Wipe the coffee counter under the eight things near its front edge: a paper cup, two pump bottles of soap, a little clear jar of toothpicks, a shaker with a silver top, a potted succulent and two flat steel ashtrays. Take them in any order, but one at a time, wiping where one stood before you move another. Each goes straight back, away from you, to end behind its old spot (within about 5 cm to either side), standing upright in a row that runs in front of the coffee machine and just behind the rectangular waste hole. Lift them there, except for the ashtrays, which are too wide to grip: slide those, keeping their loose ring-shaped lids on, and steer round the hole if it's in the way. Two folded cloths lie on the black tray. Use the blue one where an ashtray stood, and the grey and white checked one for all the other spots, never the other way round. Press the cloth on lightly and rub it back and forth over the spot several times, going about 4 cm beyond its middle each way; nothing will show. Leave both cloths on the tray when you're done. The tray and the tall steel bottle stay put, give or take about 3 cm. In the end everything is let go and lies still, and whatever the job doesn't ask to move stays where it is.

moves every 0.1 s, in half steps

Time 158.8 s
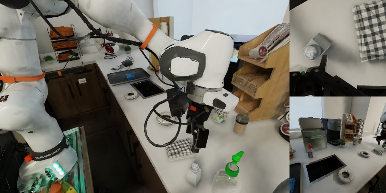C530 R527601333488599491510510599088e429480354

R502432455477538461500
R503432457481538459500
R503432459483538458500
R503432459486538456500
R503432461488538455500
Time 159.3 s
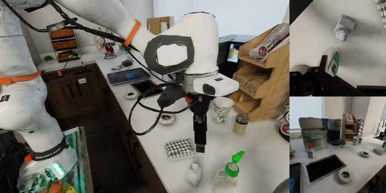C530 R530591323504598479534518592088e419476351

R504434465490536455500
R504434467492536455500
R505436469494534454500
R505438469496534454500
R504440467498536454500
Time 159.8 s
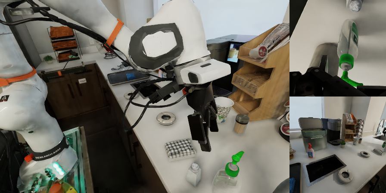C530 R533579313523592468560513579088e410473346

R505440469500536453500
R501456484502524465500
R496472501502512477500
R494486513503504485500
R495492519502500489500
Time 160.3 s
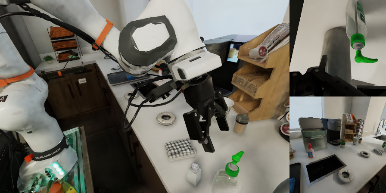C530 R534573308531588463572504570088e405472343

R497494519502498489500
R497494519503498491500
R495496515503498493500
R494496509
R495496505
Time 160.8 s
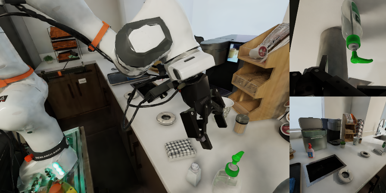C530 R534572310534587464571501570088e403472343

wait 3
R504502497
R504502497
R504502497
R504502497
R504502497
R504502497
R504502497
R504502497
R504502497
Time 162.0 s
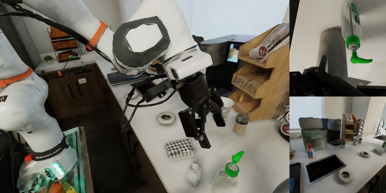C530 R533572310535587465571500570088e402472342

R504502499
R504500499
R504498499
R504496499
R504496499
hold
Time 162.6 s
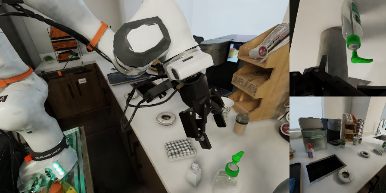C530 R533572310535587464571500570088e402472342

hold
hold
hold
R503508495500484500472
R506512489500470500472
R507520483500458500474
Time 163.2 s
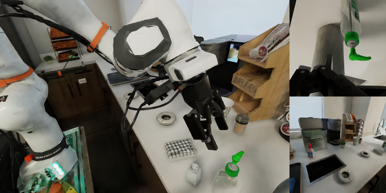C530 R535572308538586466565501576072e404472342

R503528481502452502484
R505544483502454502493
R511554484502458502500
R518564489502472500500
R523566492500482500500
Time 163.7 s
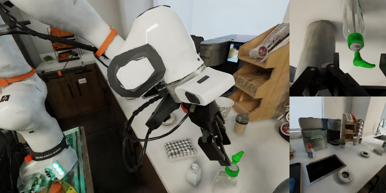C530 R538579304544587478546500589060e409473343

R523562494498492500500
R518546497
R515536493
R515526493
R515522493
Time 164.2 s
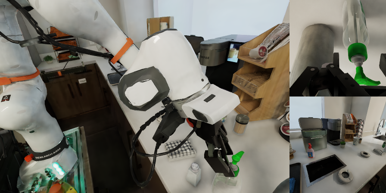C530 R541587303544587478544501590060e418476347

R513522494
R513522494
R510522490
R510520488
R508518488
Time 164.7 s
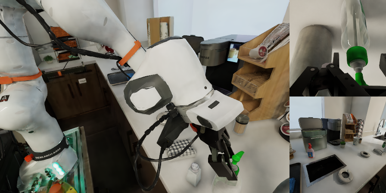C530 R543591303544587478543501590060e422477349

R505512491
R503508493
R501504496
R501502496
R499502496
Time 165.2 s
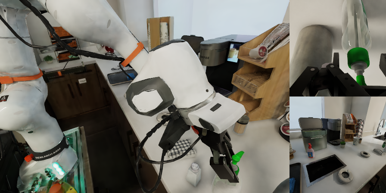C530 R544592302544587477543501590060e424478349

R499502496
R499502496
hold
hold
hold
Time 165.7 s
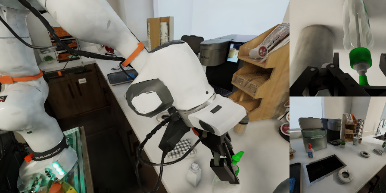C530 R544592301545587478543501590060e424478349

hold
R498500500500500500460
R498500500500500500460
R498500500500500500460
R498500500500500500460
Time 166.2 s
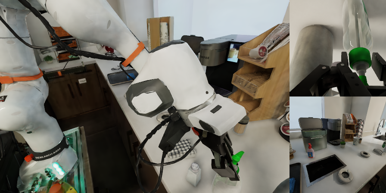C530 R544592302545587478543501590034e424478349

R498500500500500500462
R498500500500500500470
R498500500500500500471
R498500500500500500471
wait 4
R502472502500498500490
R507444503
R531436515500488500490
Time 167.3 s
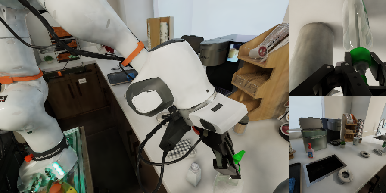C530 R544590301545586477542501591030e424478349

R552434527502482502490
R572452538504474501490
R585470544504470501490
R594486540503468504490
R599498533501468504490
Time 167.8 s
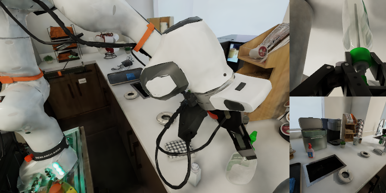C530 R556582308549586486527500596030e426479349

R605502530499470504490
R607502530499470504490
R609502532501468504490
R609500533502468502490
R611498533502468502490
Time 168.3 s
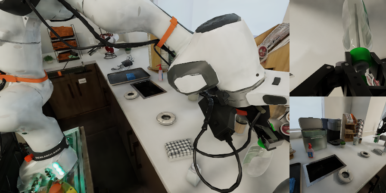C530 R572584315550587495508501600030e437485349

R611496533502468502490
R612494535502468502490
R612494537502466502490
R612494537502466500490
R614494537504466499490
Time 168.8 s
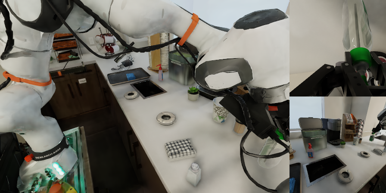C530 R587584321549587503490502599030e447493348

R612498535504468499490
R603500531504472499490
R587500523504476499490
R570508518504482499490
R555514513504486499490
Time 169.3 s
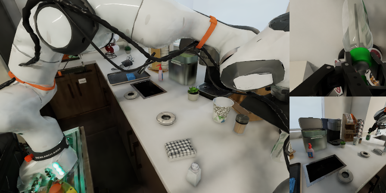C530 R602586326548587512473502596030e457506345

R544516510504490499490
R534512510504492499490
R526510508504494499490
R517506507504494501490
R513504506504496501490
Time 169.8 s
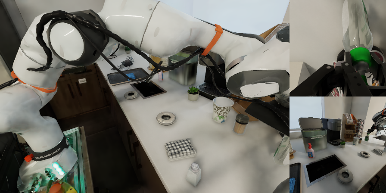C530 R605591327548587513471502596030e461512344

R511504506
R511506506
R509502506
R507502507
R507502505
R507502505
R507502505
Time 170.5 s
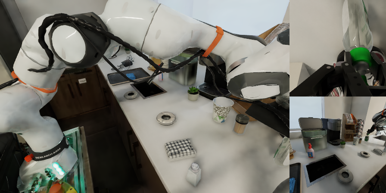C530 R606592327548587513470502595030e461513344

R507502507
R505502505
R505502505
R503502504
hold
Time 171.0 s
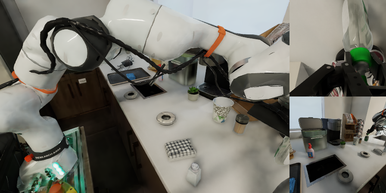C530 R607592328547587515469500595030e462514343

hold
hold
hold
hold
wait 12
R496502501500500500540
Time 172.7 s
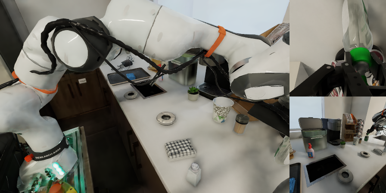C530 R607592328547587515469500595030e462514343

R496502501500500500540
R483476495500500500540
R472446491500500498540
R461414485500500498540
R446394483500500498533
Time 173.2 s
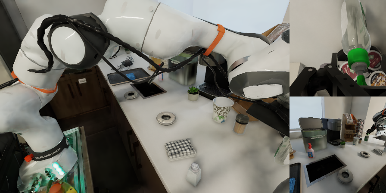C530 R605590327547587516469499595068e461511343

R423404487498500502524
R403424493497502509516
R391460503496504513507
R384488508495504515500
R381506515493506517500
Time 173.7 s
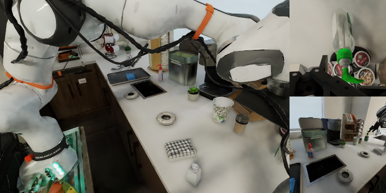C530 R594582328544588517470497595088e453500344

R381512515491506518500
R384512512491508518500
R388508512491510516500
R390506509491510516500
R392504509488512514500
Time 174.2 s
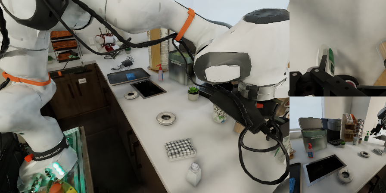C530 R574589332531594514472495596088e444491347

R394504509488510514500
R394504511490510512500
R396506510490510512500
R398506508490510512500
R400506508490510512500
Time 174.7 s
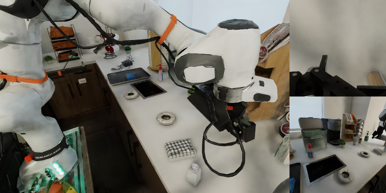C530 R557596336520597510476495597088e437485349

R402504509490510510500
R402504511490510510500
R402504511490510510500
R402504511490510510500
R404506511490510510500
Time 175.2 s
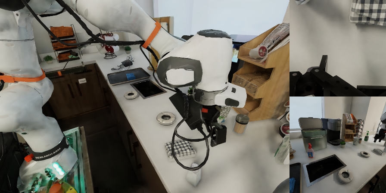C530 R541601340510599507480495598088e430481350

R432496504491508506500
R438494503491508506500
R443492502491506504500
R445492502491506504500
R459488499492506501500
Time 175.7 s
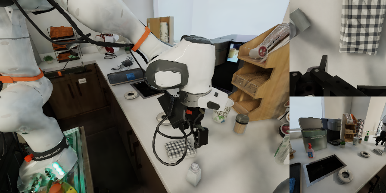C530 R528605342503600503482497598088e425479351

R465486500494506501500
R471484497494506501500
R471484497494504501500
R473484497494504499500
R475484496494504499500
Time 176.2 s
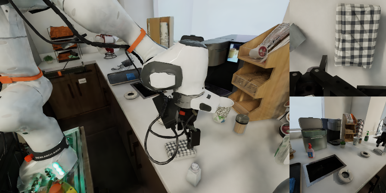C530 R523607344500600503484497599088e423478351

R477482496494504499500
R479482496494504499500
R481482495494504499500
R487480494494504499500
R493478493493504497500
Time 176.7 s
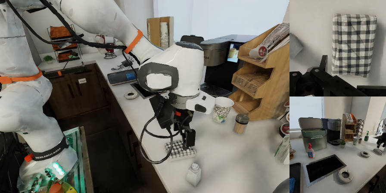C530 R520608344498600502484497599088e422477351

R497476492493504497500
R499476492493504497500
R499476492495504497500
R499476492495502497500
R497478494
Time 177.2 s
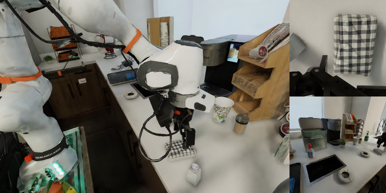C530 R520607344499600501485499599088e421477351

R497484496
R496492499
hold
R500504500
R502506500
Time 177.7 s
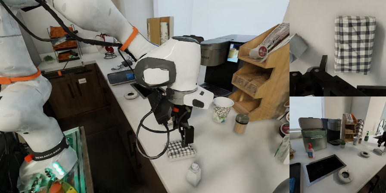C530 R519605343500600500486500599088e419476350

R504504499
R504504499
R504504499
R504504499
R504504499
R504504499
R504504499
R504504499
R506502499
R506502499
R506500501
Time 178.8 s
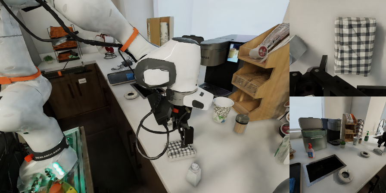C530 R519605343499600500486500599088e419476350

R506500501
R508498501
R506520501
R506538501
R504552501
R500546502
R499542504
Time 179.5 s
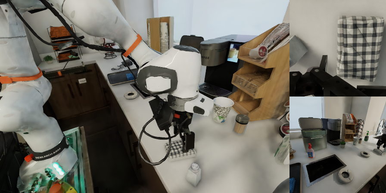C530 R520611342499600498486502599088e423478351

R499534506
R499528508
R500524510
R498522511
R498522511
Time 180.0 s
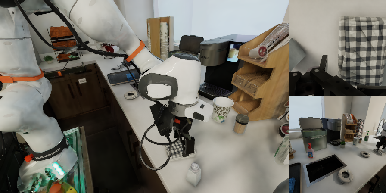C530 R520616342499600498486502599088e427479352

R498522511
R497520509
R497514509
R497508509
R497504509
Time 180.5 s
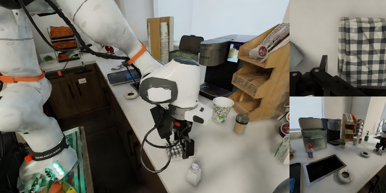C530 R520619342499600498486502599088e429480352

R497502509
R497502507
R494502503
R494502501
R494502499
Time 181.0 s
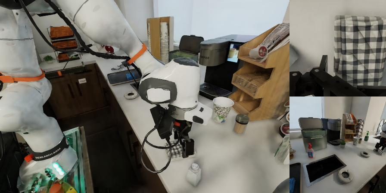C530 R520619344500600500485500599088e429480353

R495500497
R498498498
hold
hold
R498496502
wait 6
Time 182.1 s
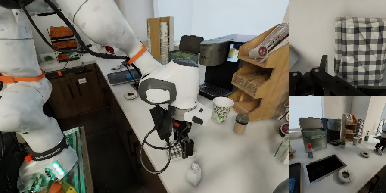C530 R520619343500600500485500599088e429480352

hold
hold
hold
hold
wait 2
R500500498500502500460
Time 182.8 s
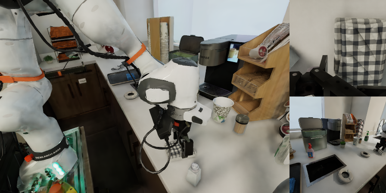C530 R520619343500600500485500599087e428480352

R500500498500502500460
R500500498500502500460
R500500498500502500460
R500500498500502500460
R500500498500502500460
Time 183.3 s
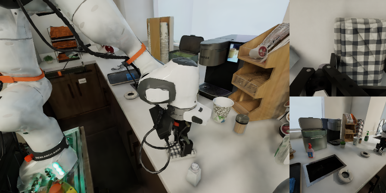C530 R520619343500600500485500599066e428480352

R500502498500502500460
R500502498
R500502500
hold
hold
R511478496500508500490
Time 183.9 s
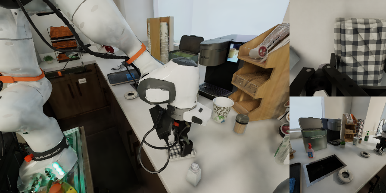C530 R520619343500600500487500599066e428480352

R521456492500516500490
R540454487500530500490
R554458484498540502490
R564474483498546502490
R570488484499548504490
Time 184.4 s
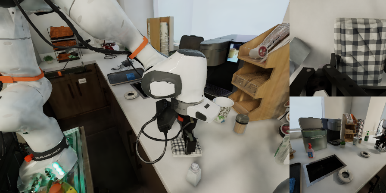C530 R525612340502600500509499600066e428480352

R574502483499548504490
R578510482499548506490
R580514482499550506490
R580514482499550506490
R576512481499550506490
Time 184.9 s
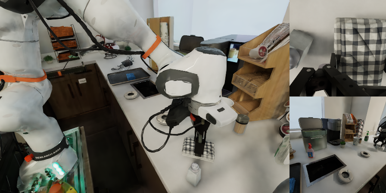C530 R536611336502600501540499592066e434484352

R571512477499550506490
R565510474499550504490
R560510471497550505490
R551510469497550505490
R547510467499550506490
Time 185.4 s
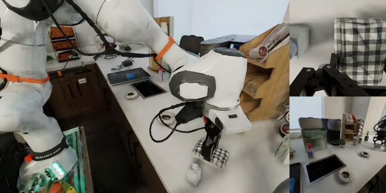C530 R544612330502600500568498573066e441488353

R538510465499550506490
R533508460499548506490
R525508455499548504490
R518508452499550504490
R509508450499550504490
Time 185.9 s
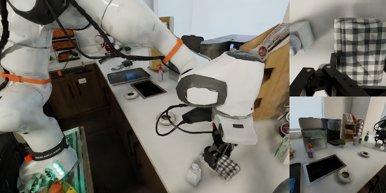C530 R547612321502600500588498547066e444491352

R503508449499550506490
R501506447499550506490
R500506445499550506490
R500506445501550504490
R500506443501548504490
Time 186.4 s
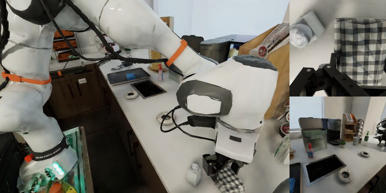C530 R544612310501600500599499516066e445491351

R501514447501546504490
R502518453501540504490
R504520463499534504490
R508518476499522504490
R514522487499514504490
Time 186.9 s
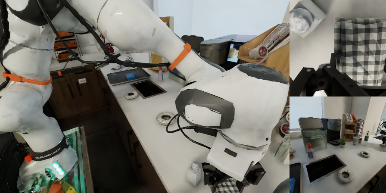C530 R541614302501600500600499493066e446492349

R517524493501508504490
R517526495
R517528493498504502490
R517528493
R519528493498502502490
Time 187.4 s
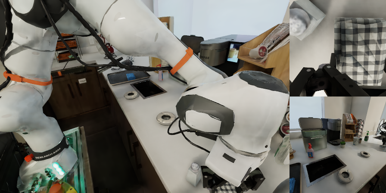C530 R541617301500600501599500489066e448494349

R519524495
R521518494
R522514496
R522510498
R522508498
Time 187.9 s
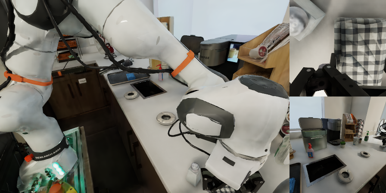C530 R541618301499600500599501488066e449495349

R522508498
R520510498
R514508500
R506506501
hold
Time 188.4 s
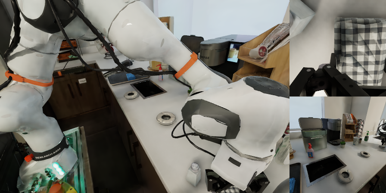C530 R544619300500600499599500489066e451497350

R496502503
R494502503
R494502503
R494502503
R494502503
R494502503
R494502503
